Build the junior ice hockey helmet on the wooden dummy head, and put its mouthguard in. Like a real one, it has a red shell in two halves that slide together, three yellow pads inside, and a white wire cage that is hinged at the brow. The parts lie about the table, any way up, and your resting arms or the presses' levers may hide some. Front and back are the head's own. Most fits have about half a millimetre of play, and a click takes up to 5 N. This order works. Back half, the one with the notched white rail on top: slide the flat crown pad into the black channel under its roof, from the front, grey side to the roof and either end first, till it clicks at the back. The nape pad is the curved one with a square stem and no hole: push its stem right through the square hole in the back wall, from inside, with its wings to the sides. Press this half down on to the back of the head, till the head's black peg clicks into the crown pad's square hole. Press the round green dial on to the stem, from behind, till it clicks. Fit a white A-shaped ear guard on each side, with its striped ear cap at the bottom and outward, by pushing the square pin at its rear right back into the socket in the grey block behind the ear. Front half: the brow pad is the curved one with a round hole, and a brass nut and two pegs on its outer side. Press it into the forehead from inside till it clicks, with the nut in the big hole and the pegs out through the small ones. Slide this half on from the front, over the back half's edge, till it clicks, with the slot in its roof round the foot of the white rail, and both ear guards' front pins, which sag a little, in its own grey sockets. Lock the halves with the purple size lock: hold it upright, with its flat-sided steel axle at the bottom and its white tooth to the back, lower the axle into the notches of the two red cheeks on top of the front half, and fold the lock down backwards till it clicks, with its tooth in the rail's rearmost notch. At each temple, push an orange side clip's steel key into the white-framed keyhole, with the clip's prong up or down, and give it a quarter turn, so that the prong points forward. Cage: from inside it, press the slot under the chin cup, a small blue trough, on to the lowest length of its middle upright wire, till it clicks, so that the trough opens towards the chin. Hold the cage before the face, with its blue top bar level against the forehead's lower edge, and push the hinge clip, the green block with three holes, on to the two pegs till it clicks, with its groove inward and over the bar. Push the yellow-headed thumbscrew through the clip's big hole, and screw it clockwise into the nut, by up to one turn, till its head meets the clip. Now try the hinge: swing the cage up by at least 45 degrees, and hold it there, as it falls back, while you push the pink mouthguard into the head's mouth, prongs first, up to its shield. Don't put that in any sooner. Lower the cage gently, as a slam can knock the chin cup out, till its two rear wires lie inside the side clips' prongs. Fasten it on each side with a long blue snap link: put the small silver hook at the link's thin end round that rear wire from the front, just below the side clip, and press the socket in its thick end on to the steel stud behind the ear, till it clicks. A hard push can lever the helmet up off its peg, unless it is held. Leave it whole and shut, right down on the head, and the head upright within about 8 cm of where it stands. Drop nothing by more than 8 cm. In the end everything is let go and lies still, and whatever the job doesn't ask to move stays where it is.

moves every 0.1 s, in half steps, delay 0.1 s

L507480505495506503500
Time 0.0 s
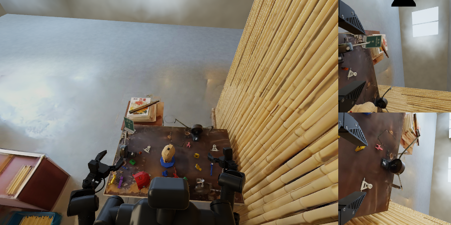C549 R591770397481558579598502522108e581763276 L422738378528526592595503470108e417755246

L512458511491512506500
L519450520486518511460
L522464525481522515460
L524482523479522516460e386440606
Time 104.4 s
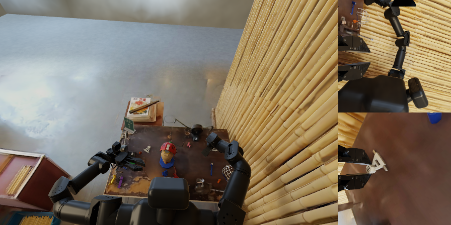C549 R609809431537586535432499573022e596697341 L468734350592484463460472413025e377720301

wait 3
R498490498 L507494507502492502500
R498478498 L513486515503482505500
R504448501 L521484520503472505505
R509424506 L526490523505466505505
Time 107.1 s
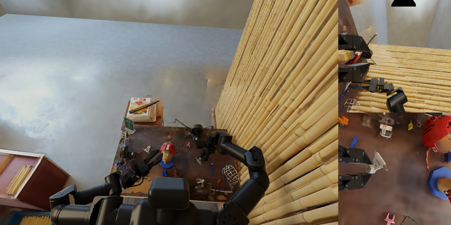C549 R572798392479597486489512599022e614691329 L494743379566503575575492434029e377726293

R443492467483524525490 L528528526503466505500
R442490472483524523490 L530528526505466505500
R444488475483522523490 L530538526503464505500
R443484479483522525490 L529546528503464507500
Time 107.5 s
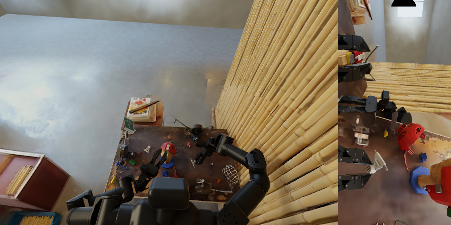C549 R559796385459589479502524597022e615694327 L499749385544502590590497456029e390745292

R447484479481524525490e509528487 L530556526503466507500
R448484484481524525490e509530487 L517536516501480504500e563546488
R446482485482524527490 L509516504e525518488
R451482492483522525490
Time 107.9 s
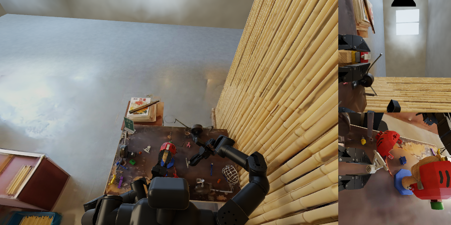C549 R546792380439576476512538592022e616699326 L503756389527502596596501473029e405757291

R454484495483522525490
R457486500483522525490
R459488500481522525490
R462492507483524525490
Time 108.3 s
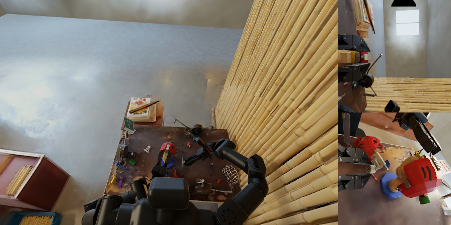C549 R536789379423560478517552584023e616704325 L503756389526502596596501474029e405758291

R462496509483524525490
R469514512483522525490
R473528515483520525490
R484526507489512516490
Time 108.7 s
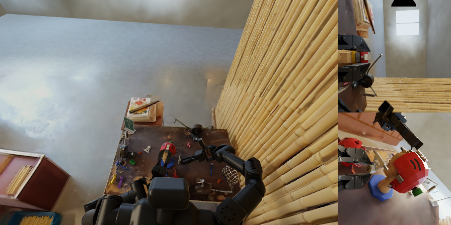C549 R528788382410541486518565573023e614710324 L503756389526502596596501474029e405758291

R483510505495504503490
R478492510
R473488511e493508503
R480490508e494510501
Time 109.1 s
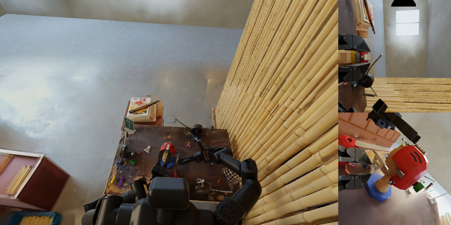C549 R524791383408537488519569570023e612714326 L503756389526502596596501474029e405758291

R482492507
R487496506
R487496506
R489494506
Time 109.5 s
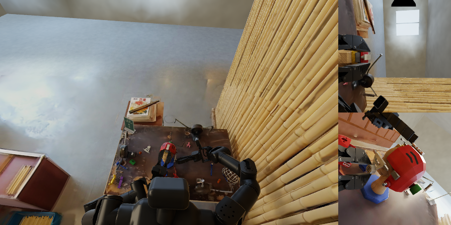C549 R520790384408537488518569570023e611715326 L503756389526502596596501474029e405758291

R489494506
R493494507
R497494504
R501496504
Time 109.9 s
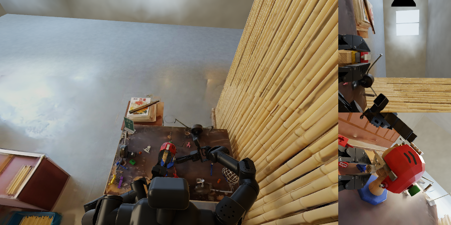C549 R518789384408537487518569570023e610715327 L503756389526502596596501474029e405758291

R501496504
R501498504
R501498504
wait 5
L503500515
L507500528
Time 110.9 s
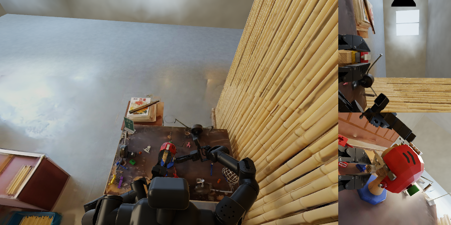C549 R518789384408537488518569570023e610715327 L503756390526502596596501474029e406758291

L507498528
L506498524
L504500519
L505498517
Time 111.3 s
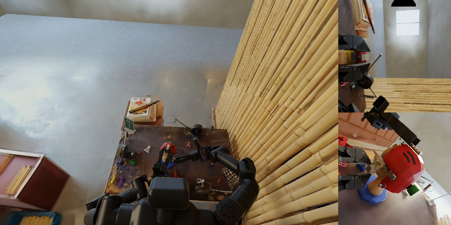C549 R518789384408537488518569570023e610715327 L504757395526502597597501474029e408759293

L505498515
L504498513
L504498513
L504500513
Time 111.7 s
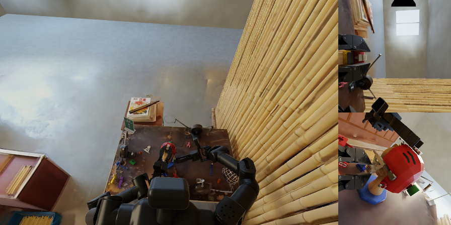C549 R518789384408537488518569570023e610715327 L505757397526502597597501474029e409759295

L504498511
L503498507
hold
L500500500500502500470
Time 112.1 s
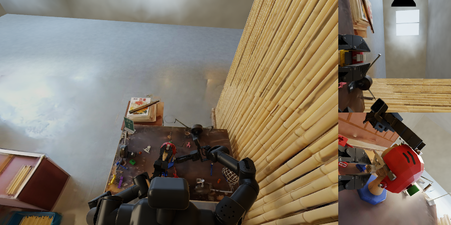C549 R518789384408537488518569570023e610715327 L505757399526502597597501474029e410759296

L500498500500502498470
L500498502500500498479
L500498502500500500483
L500498500500500500483
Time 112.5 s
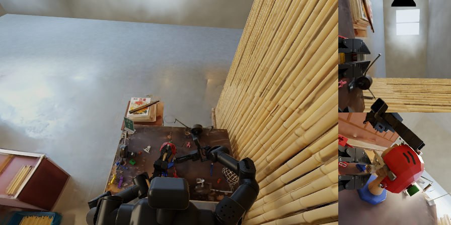C549 R518789384408537488518569570022e610715327 L506757399527502596596501473017e410759296

L500498500500500500483
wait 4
R503496505
R504494509498500502490
R505494507
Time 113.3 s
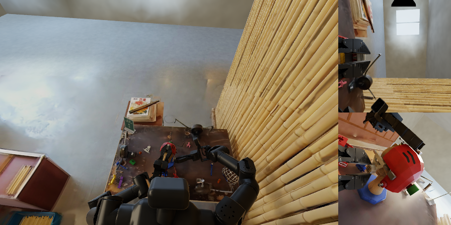C549 R519789385408537488518569570022e609715327 L506757399526502596596501473017e410759296

R501500504
hold
hold
hold
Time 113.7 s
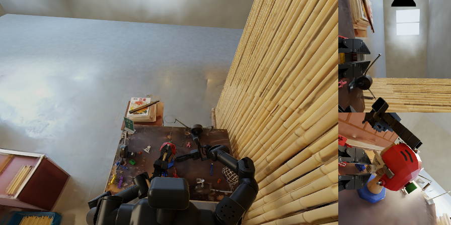C549 R519788386408537488518569570022e609715328 L506757399526502596596501474017e410759296

hold
R500500500
R502500502
R501500504
R501500504
R501500506
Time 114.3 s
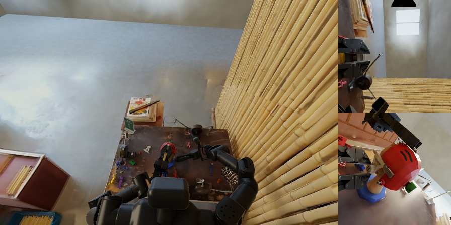C549 R519788386408536487518570570022e608715328 L506757399526502596596501474017e410759296

R503500507
R503500507
R505500507
R505500507
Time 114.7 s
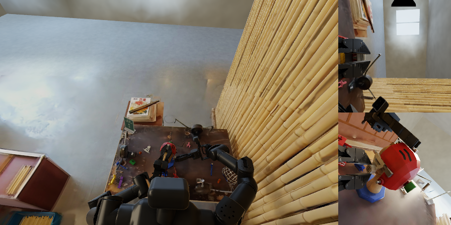C549 R519788387408536487517570570022e608715329 L506757399526502596596501474017e410759296

R503500505
R504500503
R504500503
R504500503
R504500503
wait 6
R501500504
R502500509 L500500498
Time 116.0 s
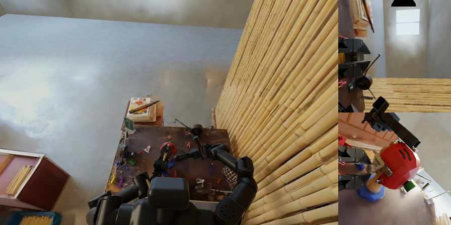C549 R520788388408536487518570570022e607715329 L506757399526502596596501473017e410759296

R500500508
R499500506
R500500500 L500500500
hold
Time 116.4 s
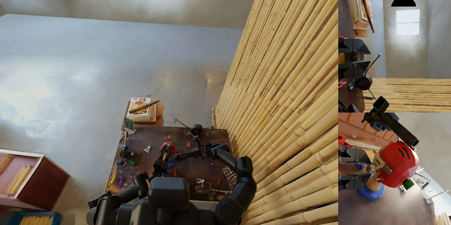C549 R520788389408536487518570570022e607715329 L506757399526502596596501474017e410759296

hold
hold
hold
R496500501499504504490
R493500503500508508490 L500498500
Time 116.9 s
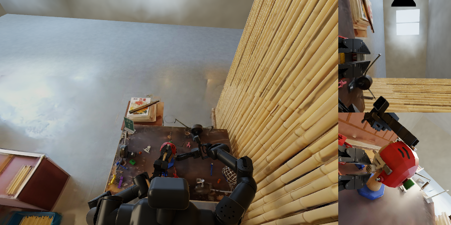C549 R520788389408536488518570570022e607715329 L506757399526502596596501474017e410759296

R495500503501506506490
R498500500
R498500502
R498500502 L498500500
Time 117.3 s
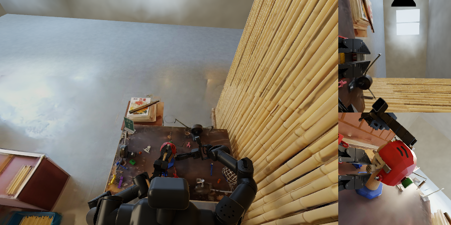C549 R520788390406534491519570569022e608716328 L506756399527502596596501473017e410759296

R498500502
R500500502
hold
hold
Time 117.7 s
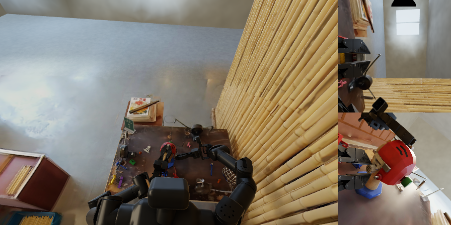C549 R520788391406533491518570569022e607717329 L506756399527502596596501473017e410759296

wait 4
R500500502500500500514 L500500500500500500514
R498500500500500500509 L500500500500500500507
R498500500500500500507 L500500500500500500505
R495498495 L500508500
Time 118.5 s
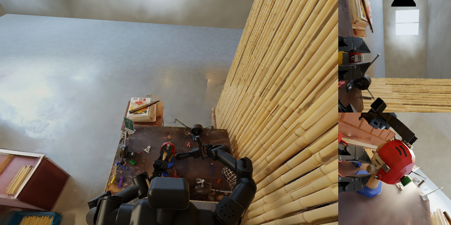C549 R520788391406534491519570569030e607716329 L505755399526501596596500474023e410759296

R507496497 L498504491
R516492499 L495498483
R528490501 L496492471
R534488503 L494488466
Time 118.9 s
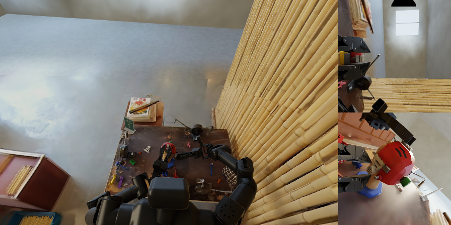C549 R522787391406533491518570569030e608716328 L504755397526501597597501474024e408758295

R534490503 L496488467
R530494502 L497490473
R522496500 L498494477
R518498500 L498496481
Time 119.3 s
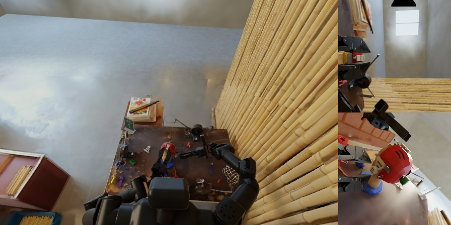C549 R528785392406533491518570569030e610714327 L503752391526501596596501474024e405757293

R516496499 L499496484
R516498499 L499496485
R515498499 L499496485
R515498499 L499496485
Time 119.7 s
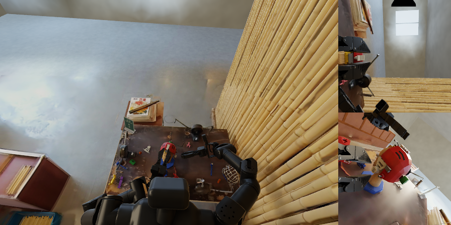C549 R531784392406533491518570569030e610714327 L502751389526501596596501474024e404757292

R511498498 L500498490
R506502499 L499500494
R503502496 L500504498e504504491
R501502496 Le504504491
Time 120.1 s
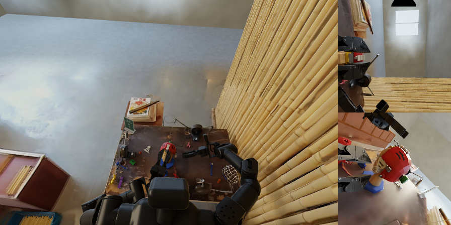C549 R533783393406533491518570569030e611713327 L502750387526501596596501474024e403756291

R499502496
R499502496
hold
hold
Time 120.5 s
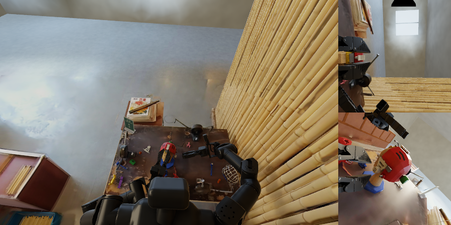C549 R533783392406533491518570569030e611713327 L502750387526502596596501474024e403756290

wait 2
L487474504501498504500
L474450507504498509500
L444426518513496519518
L422426524517494528518
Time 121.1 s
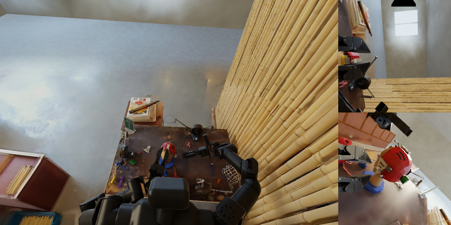C549 R533783392406533491518570569030e611713327 L498745388525502597596507475025e400753292

L420436521519496530514
L429454517515500529506
L449472510510500522500e455450491
L447476508511502527500e453442489
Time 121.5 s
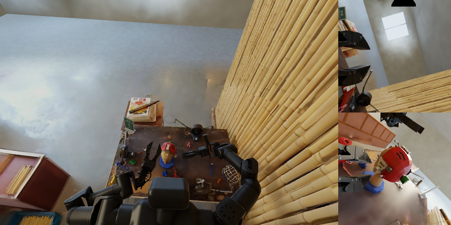C549 R533783392406533491518570569030e611713327 L483735392524497597593529478041e386739294

L440484507512504533500
L435482508515504538500
L442486503513506537500
L449494500511510537500
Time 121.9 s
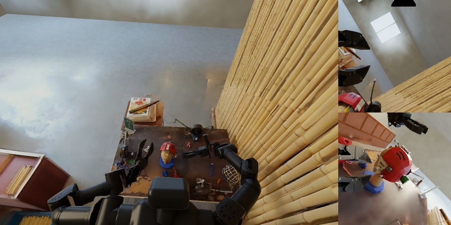C549 R533783392406533491518570569030e611713327 L471732394527495596583551479041e376722292

L453498501509510536500
L455504501509510538500
L462504499509512538500
L464510497507514538500
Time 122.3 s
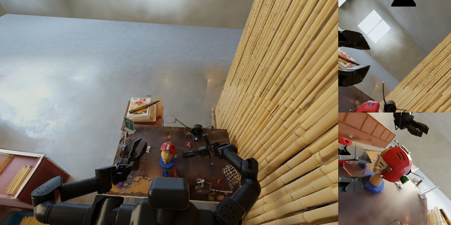C549 R533783392406533491518570569030e611713327 L462731394536496593565573478041e370696293

L466514497505514538500
L466514497505514538500
L470514496505514536500
L470516498503516535500
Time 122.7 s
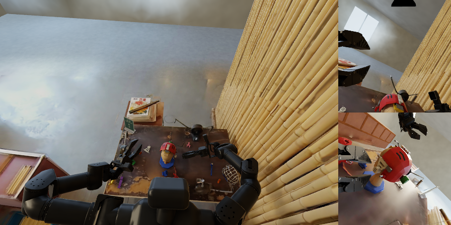C549 R533783392406533491518570569030e611713327 L456734393546503589541588476041e372677294

L472518499503516535500
L472518499505516536500
L476520497503518535500e523450509
L476522497501518535500e522452510
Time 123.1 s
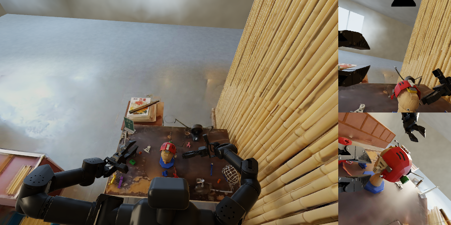C549 R533783392406533491518570569030e611713327 L450738392554514583514596475041e375666294

L478522500501518535500
L480522500501518535500
L480522500503518535500
L482522500503520535500
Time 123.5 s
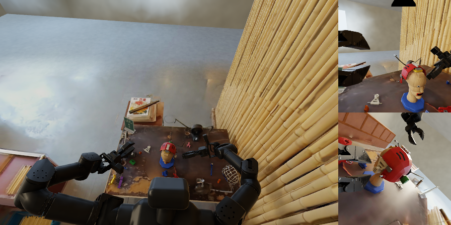C549 R533783392406533491518570569030e611713327 L446742392559527576486596476041e380658296

L481524502501520535500
L483524505502520533500
L485526505502520533500
L487526506504520533500
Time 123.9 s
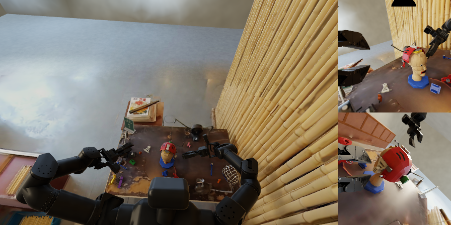C549 R533783392406533491518570569030e611713327 L442748392561542567459590482041e384653300

L488526508504522533500
L488526510504522533500
L489526512504520533500e517492526
L493528515504520533500e517496530
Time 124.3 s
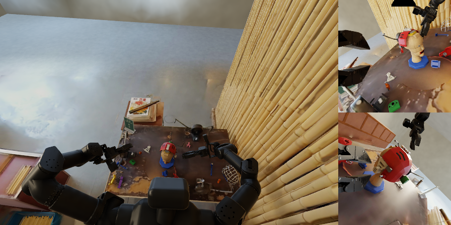C549 R533783392406533491518570569030e611713327 L439753394559555559437577492041e388650305

L497526518504522531500
L500528520504524531500
L500530520506524532500
L506532524506522532500
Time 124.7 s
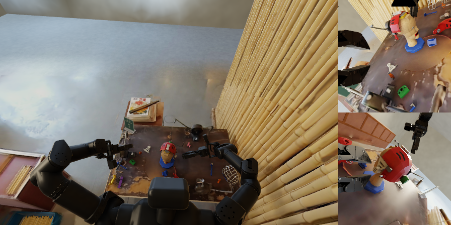C549 R533783392406533491518570569030e611713327 L438759398554566553420560506041e393648312

L509534526506522530500
L519536530508524530500
L521540530508524530500
L530544532511526529500
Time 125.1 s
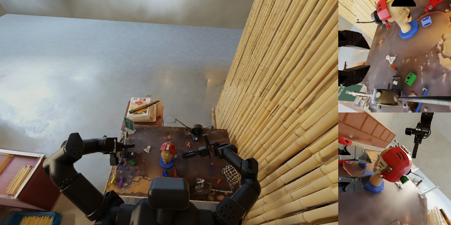C549 R533783392406533491518570569030e611713327 L440765404546574549411540523041e401648322

L534550535511526529500
L541554530510524524500
L545554529510522520500e537534552
L539548522509516516500e529532540
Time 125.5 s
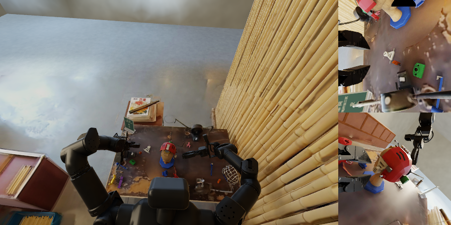C549 R533783392406533491518570569030e611713327 L447775411539578548411520541041e411652333

L539548520508514512500
L541554520510516512500
L539558518508514512500
L529542510504510509500
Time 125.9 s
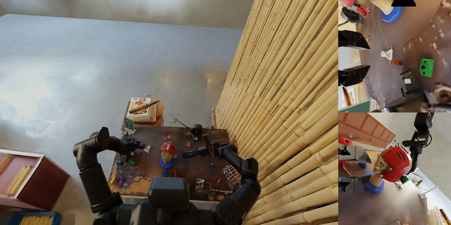C549 R533783392406533491518570569030e611713327 L454785416537579550414508551041e417659341

L521534508505506507500
L517534507503504505500
L516536501502506502500
L511528504e496528511
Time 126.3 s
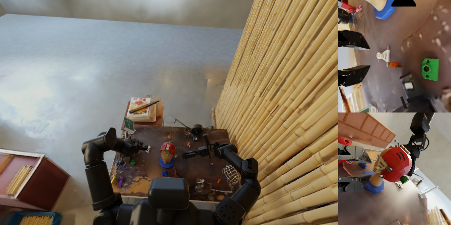C549 R533783392406533491518570569030e611713327 L459792418536579550416503555041e422665346

L509524504502502502500e493524507
L510518502
L508516500502502502500
L506514501
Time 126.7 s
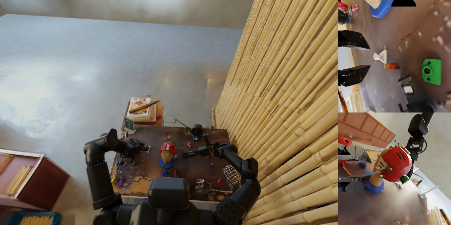C549 R533783392406533491518570569030e611713327 L460796419535578551417501556041e422669348

L508514502502504500500
L508514502
L504510499
L504504499
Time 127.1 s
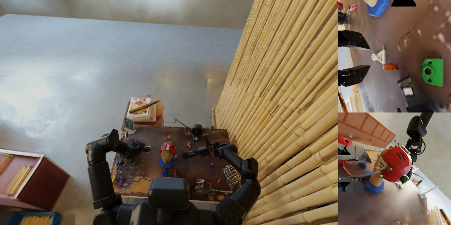C549 R533783392406533491518570569030e611713327 L461799419536578551418500557041e422671349

hold
hold
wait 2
L506518509
L511530518
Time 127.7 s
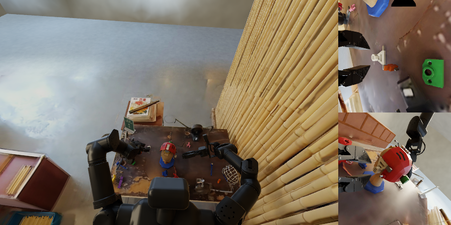C549 R533783392406533491518570569030e611713327 L462799420536578551418500557041e423672349

L511534516
L508524512
L508518510
L506516509e493522503
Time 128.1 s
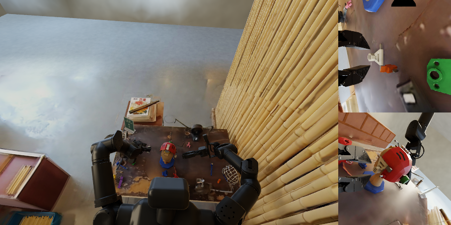C549 R533783392406533491518570569030e611713327 L464804423536578551418500557041e425678351

L507514507e489522502
L505512507
L505508505
L503510505
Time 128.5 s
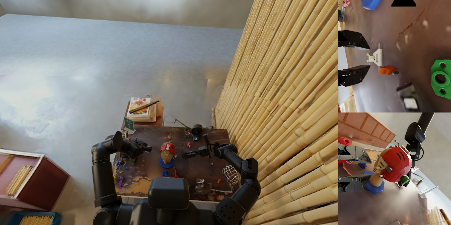C549 R533783392406533491518570569030e611713327 L465807424536578551418500557041e425681352

L503512505
L503510505
L502506502
Le490506498
